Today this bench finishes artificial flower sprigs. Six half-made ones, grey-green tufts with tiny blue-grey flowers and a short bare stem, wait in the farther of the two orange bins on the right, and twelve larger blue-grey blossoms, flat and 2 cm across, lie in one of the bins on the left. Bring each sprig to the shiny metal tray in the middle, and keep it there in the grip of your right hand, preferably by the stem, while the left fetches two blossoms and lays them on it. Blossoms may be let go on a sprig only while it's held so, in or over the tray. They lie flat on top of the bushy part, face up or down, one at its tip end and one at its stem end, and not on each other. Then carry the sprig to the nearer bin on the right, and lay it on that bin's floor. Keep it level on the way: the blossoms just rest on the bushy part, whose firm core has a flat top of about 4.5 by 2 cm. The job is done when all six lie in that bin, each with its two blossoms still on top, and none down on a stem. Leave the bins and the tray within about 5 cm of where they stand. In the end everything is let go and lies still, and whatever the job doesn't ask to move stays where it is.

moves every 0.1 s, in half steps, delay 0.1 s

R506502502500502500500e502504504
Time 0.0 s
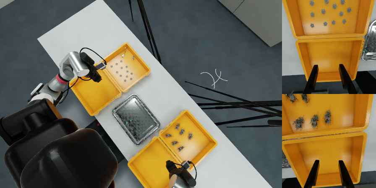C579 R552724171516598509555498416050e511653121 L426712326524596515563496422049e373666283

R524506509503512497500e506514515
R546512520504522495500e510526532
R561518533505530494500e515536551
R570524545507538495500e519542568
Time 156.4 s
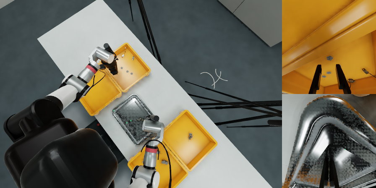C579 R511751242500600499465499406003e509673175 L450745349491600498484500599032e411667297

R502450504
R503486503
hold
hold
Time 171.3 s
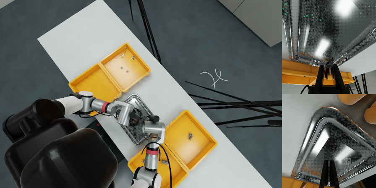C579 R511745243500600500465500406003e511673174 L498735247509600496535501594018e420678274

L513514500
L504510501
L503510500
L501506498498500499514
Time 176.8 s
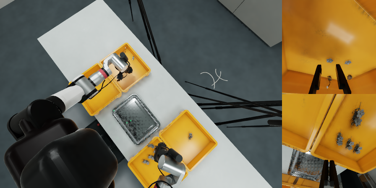C579 R531727195500600500466500406003e508668137 L473748350500600500406500535032e424666294

R499498494
hold
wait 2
R502508491e498498493
R513526469502498504498e497492482
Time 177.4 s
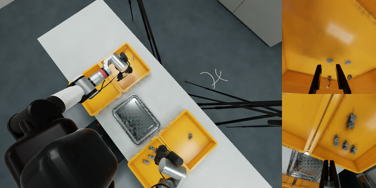C579 R531727194500600500466500406003e507666134 L473748350500600500406500535032e424666294

R527548436501498506498e494484469
R541562404499500507498e492476460
R546566382e493472455
R550562367498504499498e491468454
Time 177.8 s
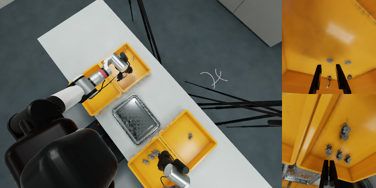C579 R538739178496600502469501405003e506662128 L473748350500600500406500535032e424666294

R547552368497504495498e490470458
R539536384497504495498e494474469
R524520424e497484482
R508506468e498494493
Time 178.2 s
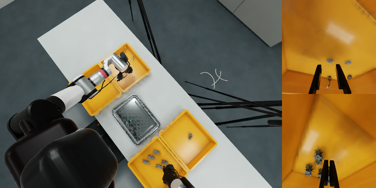C579 R546747156500600501467500405003e505658121 L473748350500600500406500535032e424666294

R502500494
hold
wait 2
R498512499
R498524499
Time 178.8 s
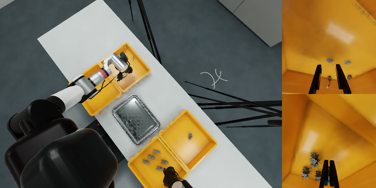C579 R547747154500600500467500406003e505658121 L473748350500600500406500535032e424666294

R497532503
R499528504
R497520503
R497516503
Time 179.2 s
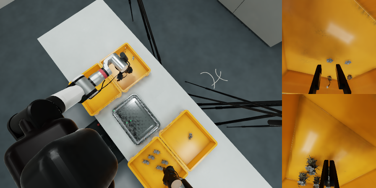C579 R547752154500600500467500406003e505659123 L473748350500600500406500535032e424666294

R497510503498500499514
R497504503498500499514
R497502503500500500510
R497504500
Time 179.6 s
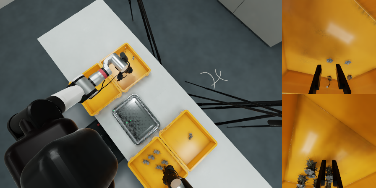C579 R547753155501600500467500406016e505660124 L473748350500600500406500535032e424666294

R497504500
R497502503
hold
R499482502
R499462502
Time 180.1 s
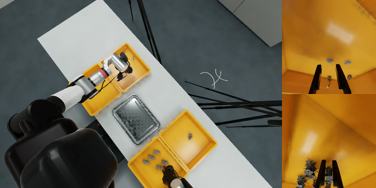C579 R546753155500600500467500406016e505659123 L473748350500600500406500535032e424666294

R509428502500500500521
R515406507500500500521
R534402525500516497511
R543406538498534499500
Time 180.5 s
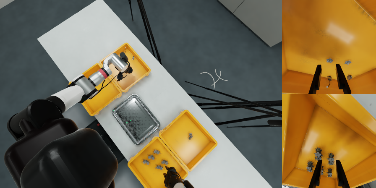C579 R548736158499600500462499408036e507654120 L473748350500600500406500535032e424666294

R555410556501538498500
R563414562501536498500
R563416565501536498500
R563416565501536496500e560466528
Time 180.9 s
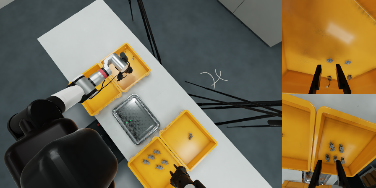C579 R559719170499600500437499423036e516651124 L473748350500600500406500535032e424666294

R561418564500536497500e562454528
R560418560498536499500
R536450538501520498500
R513484513
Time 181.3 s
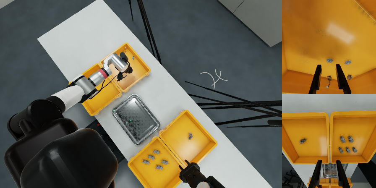C579 R570704181500600500421500439036e525645130 L473748350500600500406500535032e424666294

hold
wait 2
R507504504501508498500e500504503
R532514518507524495500e499516514
R560528534510544490500e499530530
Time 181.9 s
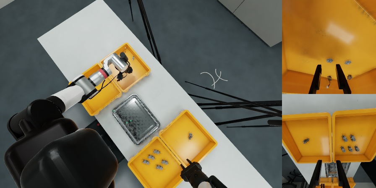C579 R573706182502600502416502445036e526647133 L473748350500600500406500535032e424666294

R583540548516560487500e499542546
R591552557520570488500e496550559
R588562563523576491500e493552572
R577568567522576495500e492550582
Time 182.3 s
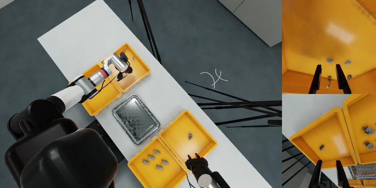C579 R591717193514598511401515494036e525656143 L473748350500600500406500535032e424666294

R561574571520572498500e490544588
R541574576518564500500e487536588
R522568578516552500500e485530581
R507556570513542500500e485520571
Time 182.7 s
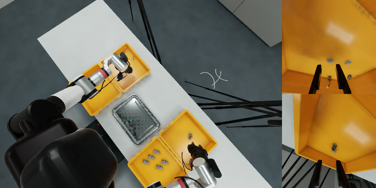C579 R601733206521597514411513543036e523664159 L473748350500600500406500535032e424666294

R498540558510528500500e488514555
R498524537507516501500e493506533
R499506517504506501500e499500514
R502498504
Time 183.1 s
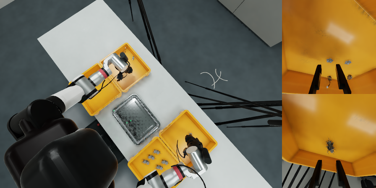C579 R600739215523596516417510555036e521666168 L473748350500600500406500535032e424666294

hold
hold
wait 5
R500512497
R501524496
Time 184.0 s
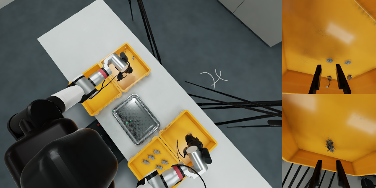C579 R601739214523596516417511555036e521666168 L473748350500600500406500535032e424666294

R500530497500502500500
R500528500
R499528502
R499528502
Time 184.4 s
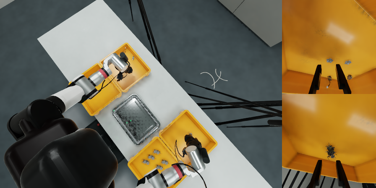C579 R601745213523596516418511556036e522665170 L473748350500600500406500535032e424666294

R497528503
R497530503
R499524504
R497516503
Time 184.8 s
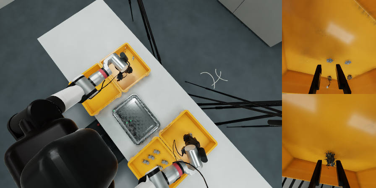C579 R601751213523596516418511556036e523664173 L473748350500600500406500535032e424666294

R499510504
R499506502500502500473
R500502503500502500473
R499500502500500500485
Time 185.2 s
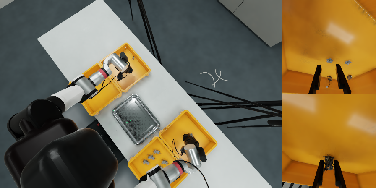C579 R601752214523596516418511557023e524662175 L473748350500600500406500535032e424666294

R499500502500498500488
R500502500500500500488
R498502499500500500488
R500482500
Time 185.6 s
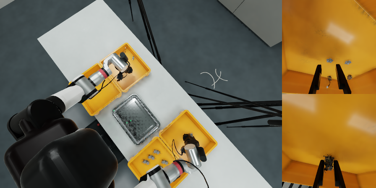C579 R601752214523596516418511556023e523663174 L473748350500600500406500535032e424666294

R498466499
R493434502
R485412503
R463404513500482500490
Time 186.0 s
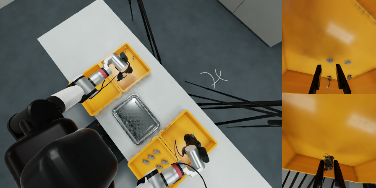C579 R599739215523596516418510556023e520666168 L473748350500600500406500535032e424666294

R445410517500466500490
R465450508500478497490
R493486499500494497490
R498502496
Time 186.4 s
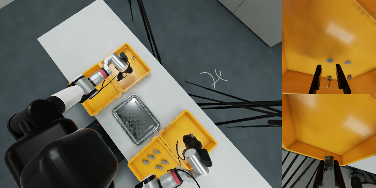C579 R592727217521596519411510544023e517669162 L473748350500600500406500535032e424666294

hold
hold
R496500507498496499490e502498501
R487500528498486499490e505498504
R471500557500472497490e506496508
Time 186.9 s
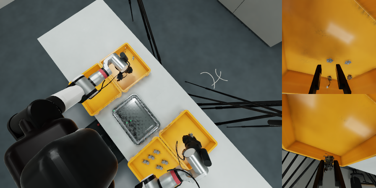C579 R591728219520596519409511540023e518669162 L473748350500600500406500535032e424666294

R455498582501460493490e508496512
R434502599499448492490e507494514
R415506606499440492490e510492516
R396512606501434493490e512492517
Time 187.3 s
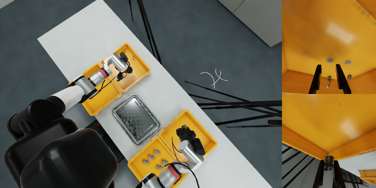C579 R577729238516595526401515506023e519668165 L473748350500600500406500535032e424666294

R377520598499430494490e512490517
R363528581498430496490e512490517
R352536562498428496490e510490516
R348542540497428497490e510492516
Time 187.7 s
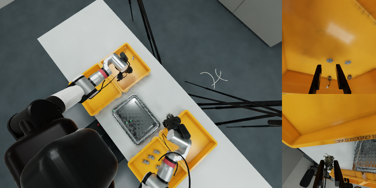C579 R549735256504595531412518455023e521666168 L473748350500600500406500535032e424666294

R351544517494432501490e509490515
R360546496496438502490e510490513
R373546478495444503490e509492508
R388544462493450505490e508492506
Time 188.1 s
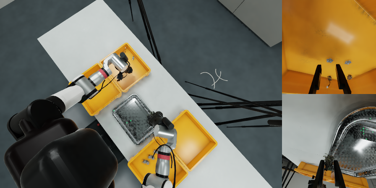C579 R518745255488596526442515420023e523664170 L473748350500600500406500535032e424666294

R408536460495458503490e506492505
R429530460496468502490e506494502
R449520468497476503490e506494502
R473512480497486503490e503496503
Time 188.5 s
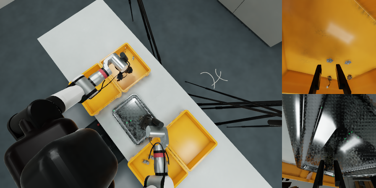C579 R502751247480596519463511408023e524663171 L473748350500600500406500535032e424666294

R494504495e502498501
hold
hold
hold
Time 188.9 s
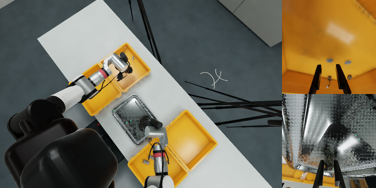C579 R501752247479596518465510407023e524663171 L473748350500600500407500535032e424666294

hold
R500500500501500498514
R500500500501500498513
R500500500500500500509
hold
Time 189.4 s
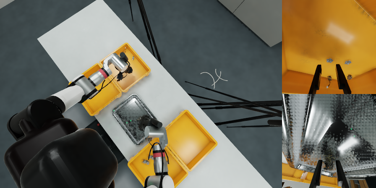C579 R501751247479596519465511407034e524663171 L473748350500600500407500535032e424666294

hold
hold
R512504495495500493500
R523506491487502487500
R521504494489500488500
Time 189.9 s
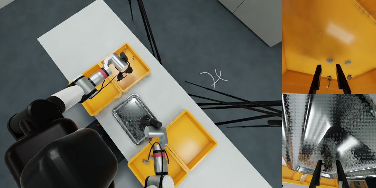C579 R504753245484598514464507407034e524663172 L473748350500600500407500535032e424666294

R519502495490500487500
R523504491487502484500
R518500497490500490500
R516500500492498491500
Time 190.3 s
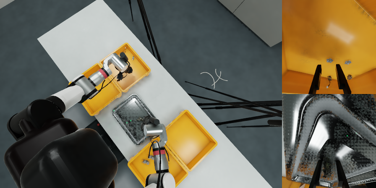C579 R508753244493600507465504407034e525661175 L473748350500600500407500535032e424666294

R519502495489500488500
R519500495489500488500
R511500499495500493500
R504500501500500497476
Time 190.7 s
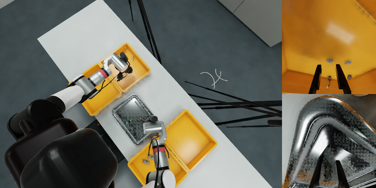C579 R512753242500600500465500406034e525660178 L473748350500600500407500535032e424666294

R500500500500500500476
R499500502500500500487
hold
hold
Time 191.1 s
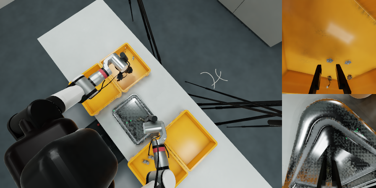C579 R512753242500600500465500406011e525660178 L473748350500600500407500535032e424666294

hold
hold
R500500500500500500490
R500500500500500500490
hold
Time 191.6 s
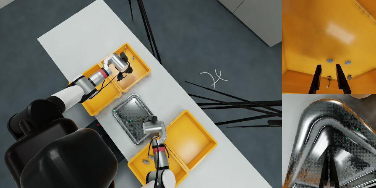C579 R512754242500600500465500406003e526660178 L473748350500600500407500535032e424666294

hold
hold
R500464500
R500428500
R506446505
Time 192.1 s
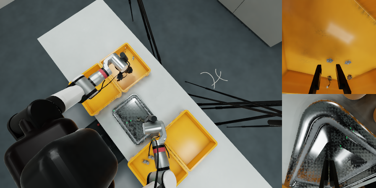C579 R511747242500600499465499406003e527659178 L473748350500600500407500535032e424666294

R505482504
hold
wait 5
L500512500
L500524500
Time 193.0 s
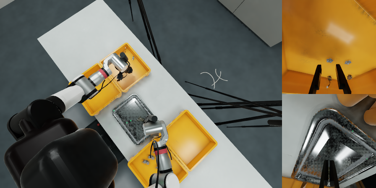C579 R512744243500600500465500406003e529657177 L473749350500600500406500535032e424666295

L501528498
L504518498
L504510498
L506510499
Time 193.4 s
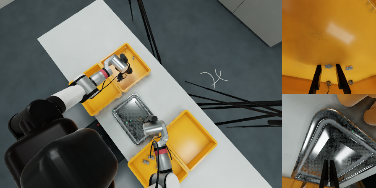C579 R512744242500600500465500406003e529657177 L472753351500600500406500535032e426665295

L504506498500500500481
L505502497500500500481
L500500500
L500500500500500500508
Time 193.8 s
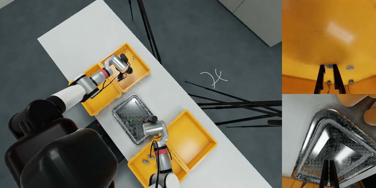C579 R512744242500600500465500406003e529657177 L473753351500600500406500535015e427664295

L498502499500500500509
L500502500500500500506
hold
hold
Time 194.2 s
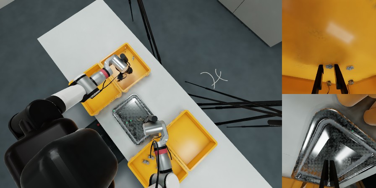C579 R512744242500600500465500406003e529657177 L473753351500600500406500535023e427664295

L503498500500500500490
L503498500500500500490
L503500500500500500494
L501500498500500500495
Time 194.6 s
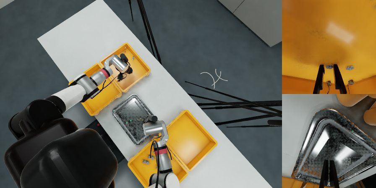C579 R512744242500600500465500406003e529657177 L473753351500600500406500535019e427664295

L500500500500500500495
L498502499500500500495
L499488494499500502505
L501472493
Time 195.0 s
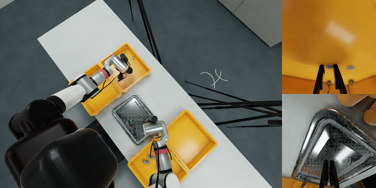C579 R512744242500600500465500406003e529657177 L473752351500600500406500535019e426665295

L503438490
L501414483
L508406465501516498500
L513410446501534498500
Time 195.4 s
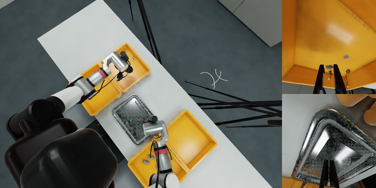C579 R512744242500600500465500406003e529657177 L475736346500600500408500539019e420668293

L508448465500524500500
L499486492
L497502500
L497502500
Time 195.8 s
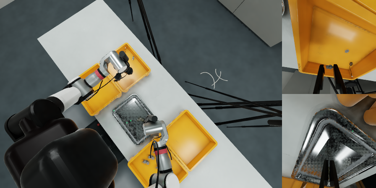C579 R512744242500600500465500406003e529657177 L476730342500600500412500548019e417669293

hold
hold
hold
hold
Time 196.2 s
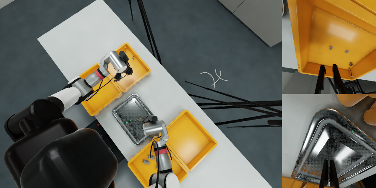C579 R512744242500600500465500406003e529657177 L475730342500600500413500549014e417669293

hold
hold
L508500491501506498500e498502496
L526504465506524499500e499508489
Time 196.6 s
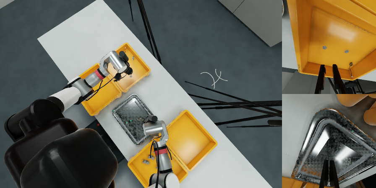C579 R512744242500600500465500406003e529657177 L476729341500600500413500550014e417670292

L552512424507546501500e498514480
L573518381508566499500e500518472
L580518340508582496500e497522463
L578518299505592494500e493524458
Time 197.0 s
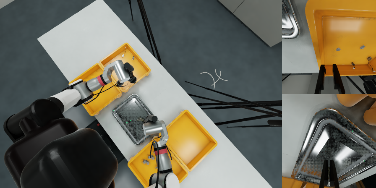C579 R512744242500600500465500406003e529657177 L489732319502600507444496583014e416673287

L565514271502596488500e492524457
L545506257499594486500e490522455
L523496262494586485500e490520458
L505486286491574485500e491516464
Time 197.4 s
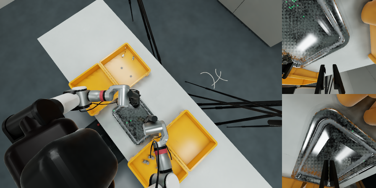C579 R512744242500600500465500406003e529657177 L500733271515599501509498600014e414677279

L491484335492554488500e492512472
L490488399495532491500e496506483
L498494459498512496500e498502493
L499498492
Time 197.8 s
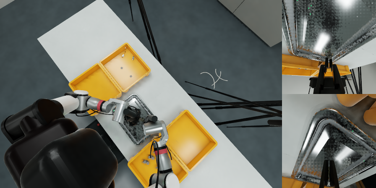C579 R512744242500600500465500406003e529657177 L498731248521598492535500594014e413679275

hold
hold
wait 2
L501498498500500500518
L501496498500500500518
